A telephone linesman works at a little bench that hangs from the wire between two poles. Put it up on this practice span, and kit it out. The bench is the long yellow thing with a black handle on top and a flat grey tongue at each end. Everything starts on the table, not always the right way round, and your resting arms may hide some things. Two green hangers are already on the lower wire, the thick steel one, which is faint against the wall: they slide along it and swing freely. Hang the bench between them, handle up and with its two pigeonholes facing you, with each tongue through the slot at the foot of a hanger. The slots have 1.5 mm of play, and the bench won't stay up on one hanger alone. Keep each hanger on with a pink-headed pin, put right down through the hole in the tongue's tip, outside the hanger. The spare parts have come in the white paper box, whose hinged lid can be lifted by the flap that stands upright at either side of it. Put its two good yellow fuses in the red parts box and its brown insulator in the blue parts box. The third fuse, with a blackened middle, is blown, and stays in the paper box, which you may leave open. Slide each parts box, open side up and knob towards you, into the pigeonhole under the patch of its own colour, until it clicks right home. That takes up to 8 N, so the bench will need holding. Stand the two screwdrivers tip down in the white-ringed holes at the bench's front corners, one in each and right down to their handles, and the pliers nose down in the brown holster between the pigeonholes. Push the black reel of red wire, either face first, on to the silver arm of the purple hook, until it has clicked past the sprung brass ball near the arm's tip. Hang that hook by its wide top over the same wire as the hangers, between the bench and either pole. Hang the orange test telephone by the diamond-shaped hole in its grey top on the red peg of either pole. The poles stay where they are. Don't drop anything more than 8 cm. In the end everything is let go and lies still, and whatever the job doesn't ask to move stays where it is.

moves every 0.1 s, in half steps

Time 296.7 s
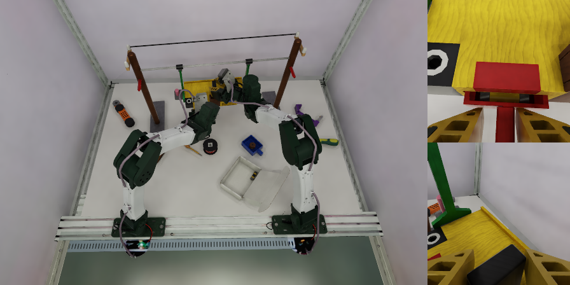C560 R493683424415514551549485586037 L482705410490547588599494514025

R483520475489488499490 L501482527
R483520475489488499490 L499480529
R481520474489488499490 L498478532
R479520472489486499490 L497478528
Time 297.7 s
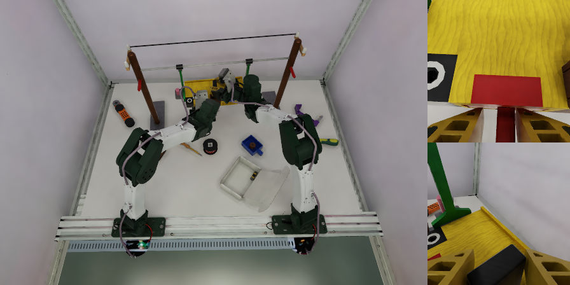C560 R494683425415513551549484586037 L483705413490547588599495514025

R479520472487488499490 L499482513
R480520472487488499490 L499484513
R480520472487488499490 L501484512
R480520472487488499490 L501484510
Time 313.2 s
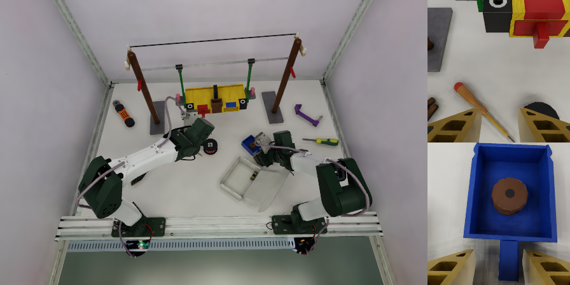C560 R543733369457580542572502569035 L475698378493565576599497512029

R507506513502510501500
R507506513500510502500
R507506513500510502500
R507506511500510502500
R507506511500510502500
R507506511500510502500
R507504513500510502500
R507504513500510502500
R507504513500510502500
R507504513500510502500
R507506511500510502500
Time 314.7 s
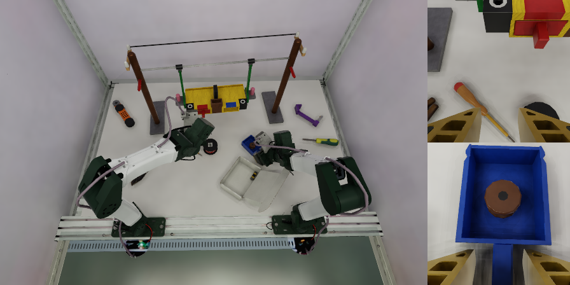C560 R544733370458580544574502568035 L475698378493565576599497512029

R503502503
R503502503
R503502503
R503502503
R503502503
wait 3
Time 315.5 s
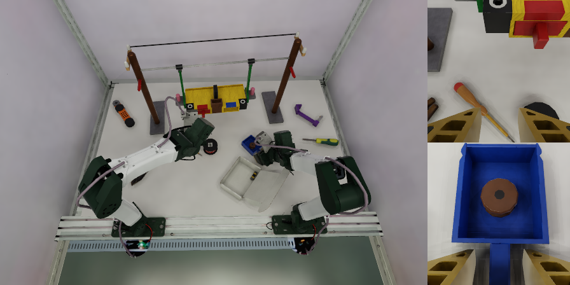C560 R544733370458580544575503566035 L475698378493565576599497512029

hold
hold
hold
hold
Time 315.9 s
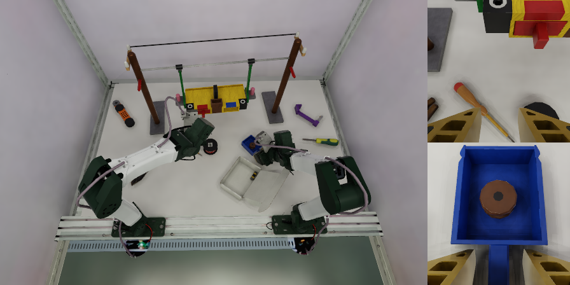C560 R544733371458579544575503566035 L475698378493565576599497512029

R500502498500500498465 L505498511509512496500
R500502498500500498465 L511494520520526489500
R500500498500500500487 L516492521528536487500
R500500498500500500489 L522496521530544488500
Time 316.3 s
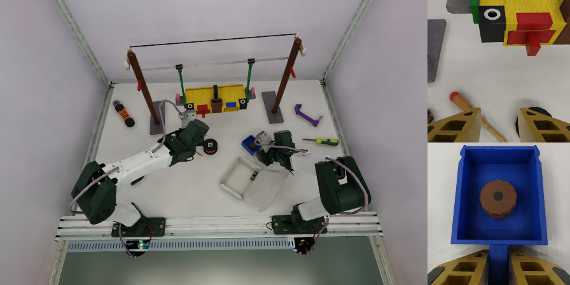C560 R544733371458579544575503566012 L475696378502558582600492503029

R499472502502500500489 L530496521530542488506
R496442507506500500489 L536494520528542489506
R495412512509502502490 L535492516526538489500
R492408517511502501490 L530490513522532490500
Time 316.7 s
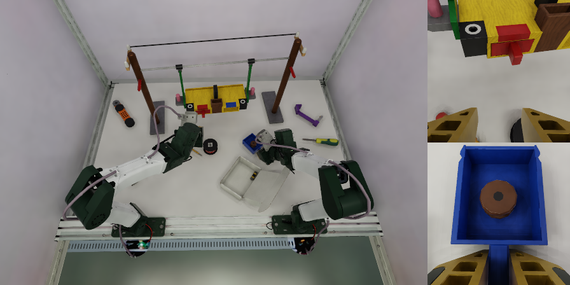C560 R544728372459578546576501565012 L477696380516548586599489487034

R474406513512508505490 L528488511526536489500
R459418500506516507490 L527488510529540491500
R461436491504514507490 L524492506525536492500
R452430504511524512490 L529500507525540494500
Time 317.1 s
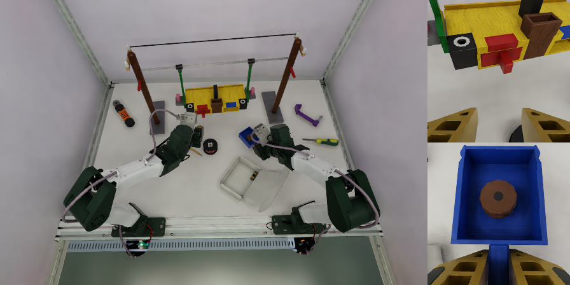C560 R539719372459576551579501562012 L478695382527539588596489475034

R449426517518536514490 L535510508527544493500
R456432522518532514490 L528516505521538495500
R445434528520540515490 L532516502524542496506
R439438534522550515490 L533508500529546493506
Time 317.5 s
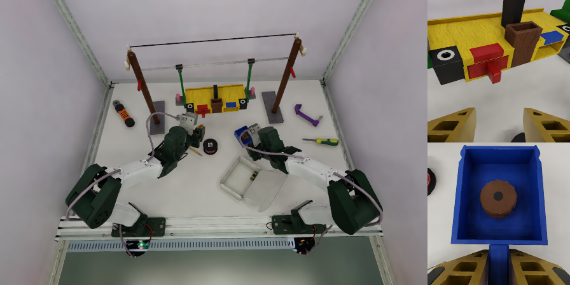C560 R531716371466574558587501550012 L480696383540529587591489461038

R428436533524556514490 L531506500535550491505
R426438527522558513490 L531502498537554493500
R444432531524562514490 L531492492539552490500
R455430532526560514490 L530482486537550491500
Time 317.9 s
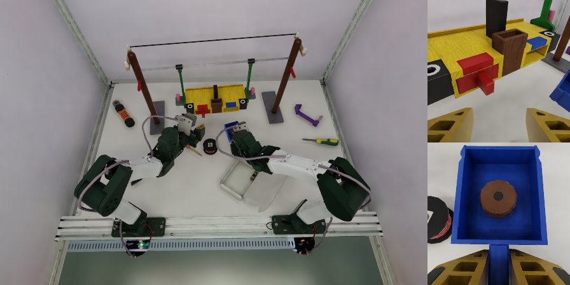C560 R517711373476568570595502531013 L481697385555517582583491445042

R477446522521548509490 L526484481531540492500
R499460529516536506490 L521492478522532496500
R513468534511528503490 L517502477515524500500
R509468537509522502490 L511514479509518502500
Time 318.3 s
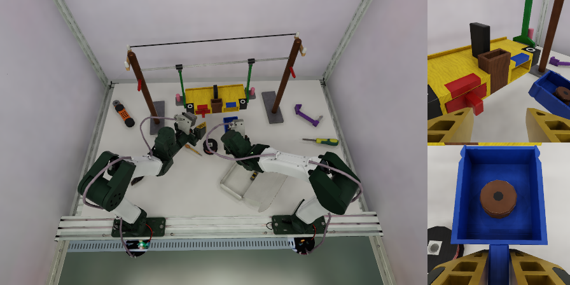C560 R514708376484563576599505516013 L483692385564507577577494437042

R505468534509516502490 L506522482505514503500
R507478527506510499490 L504524484503512503500
R507488521503504495490 L504528484501512504500
R505492519503502495490 L504530484501512504500
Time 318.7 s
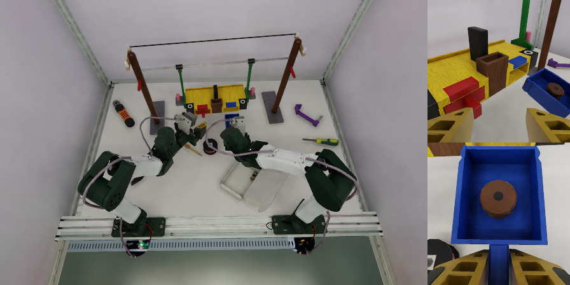C560 R515708379488562577599505512013 L483692384564505576576494436042

R501492518503500495490 L504530484501512504500
R496492517501496496490 L502530485501510504500
R494488516503494495490 L502530485501510504500
R489484515503494497490 L502530485501510504500
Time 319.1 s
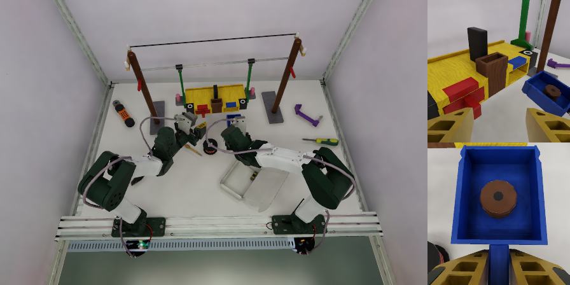C560 R517710381490564576599502511013 L483692384565505576576494436042

R486480512504494499490 L502530485501510504500
R484478510504494501490 L502530485501510504500
R484476510505496503490 L502532485499510504500
R484474510505496503490 L502532485499510504500
R484474510505496503490 L502532485499510504500
R484474510505496503490 L502532485499510504500
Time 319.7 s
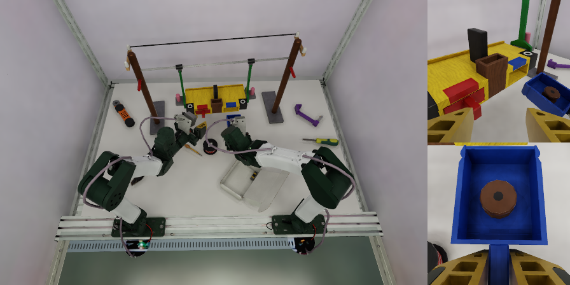C560 R517711381490564576599501511013 L483692384565505576576494435042

R484476510505496503490 L502532485499510504500
R484476510505496503490 L503526487499510504500
R488480509504496501490 L502512491503508503500
R489484507 L503498495504504501500
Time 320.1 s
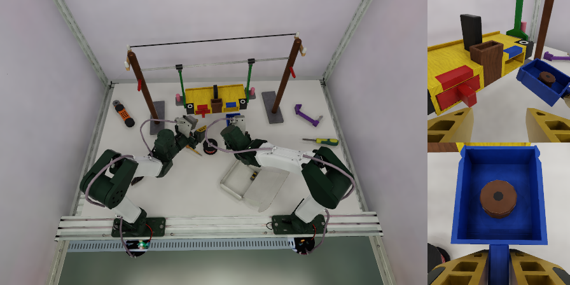C560 R517709381490564577599502512013 L483695383567507574574495433042

R489484507 L501496498
R491484506
R491486506
R491486504
R491486504
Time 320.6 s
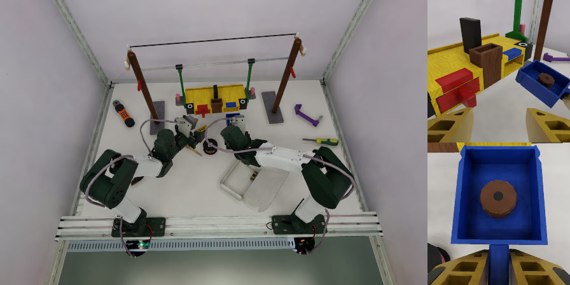C560 R516709381490564577599502512013 L483695383567506574574496433042

R491486504
R491486504
R491486506
R491486504
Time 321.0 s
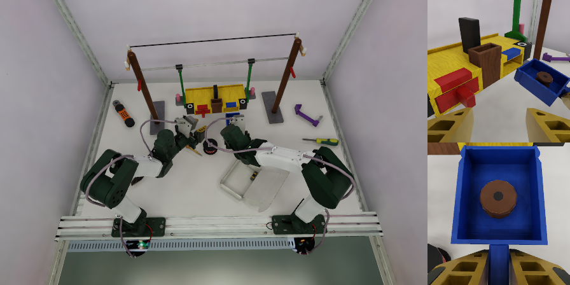C560 R516709382489563577599502512013 L484695383568506573574496432042

R493490504
R494494501
R494494501
R494494501
R494494501
R495494505 L503474514500502502518
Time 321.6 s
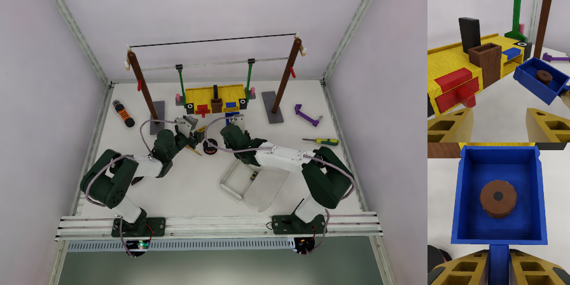C560 R516708382489563577599502513013 L483695383568506573573496432046

R496496507 L506448525500506502518
R496498509 L510420539501506504510
R498500509 L513414534502506501500
R501500510 L517420541500508506500
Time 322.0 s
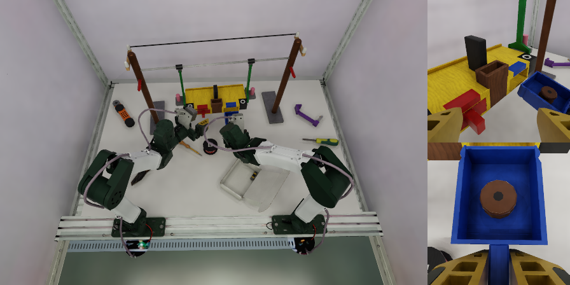C560 R515708383489563577599502513013 L484688388569506572572497431060

R501498512 L520442553490510511500
R502498514 L520450571487512514500
R499498513 L518472555485510514500
R500498515 L519504557485510514500
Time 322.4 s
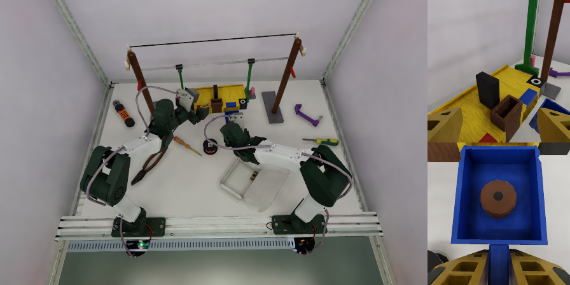C560 R516708384489563577599501513013 L487677399571509570570500428060

R498496515 L522518561489508513500
R498496515 L518510553492506508500
R498496515 L518500555498504507506
R498496515 L521488557503504505506
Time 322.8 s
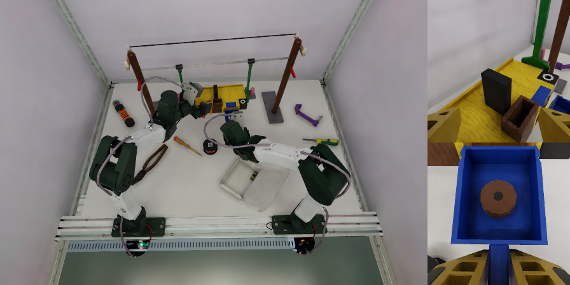C560 R515708386489563577599501513013 L489681408572514567568500427064

R498496515 L536484559
R498496515 L543494549500500502500
R497496511 L536496526
R499496511 L535494522
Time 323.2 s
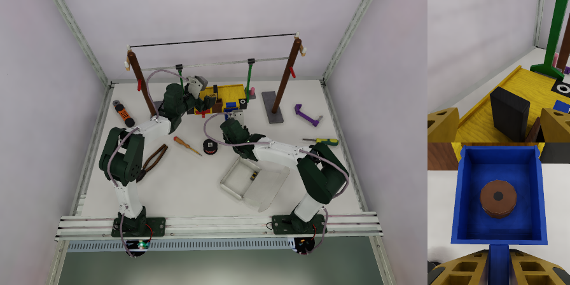C560 R515708387489563577599501513013 L493681415573514567567502426065

R499498511 L536490522
R499496513 L535488524500498500500
R499496511 L526500522
R498496509 L517506518496496501500
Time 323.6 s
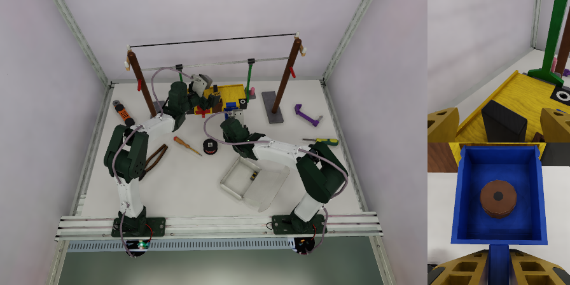C560 R515708388489563577599501513013 L497682417574513565566502425065

R498496509 L515506517496494501500
R498498509 L515502517496494501500
R498498509 L515498517
R498498509 L517498518
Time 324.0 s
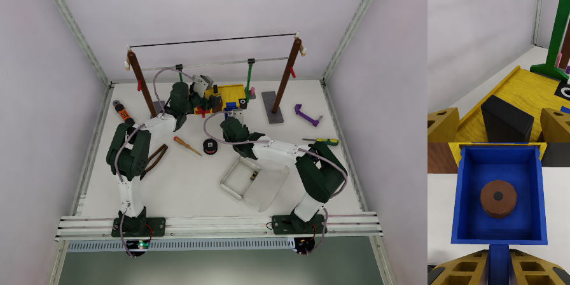C560 R515709388489563577599501513013 L498685419574515566566502425065

R498496509 L514498515
R500496508 L514494513
R500496506 L513488509
R500496506 L511484510
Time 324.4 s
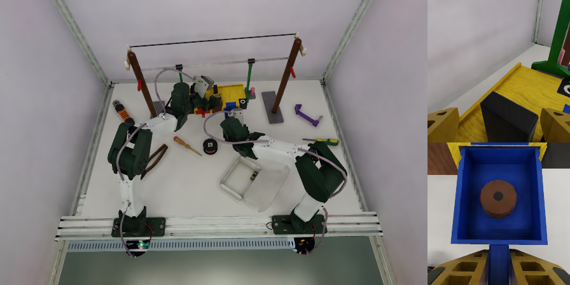C560 R515708389489563577599501513013 L498686419574516565566501425065

R499496504 L511484510
R499496504 L511484510
R499496504 L511484510
R499496504 L511484510
R499496504 L510488506
R499496504 L505498503
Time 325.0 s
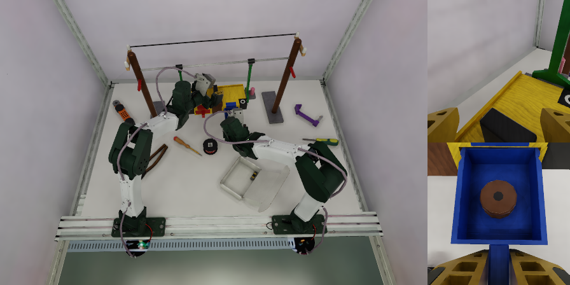C560 R515708389489563577599502513013 L500683420573514567567503426065

R499498504 L500506502
R499498502 L499508502
L499506502
L499506502
L499506502
L500504500
L498504500
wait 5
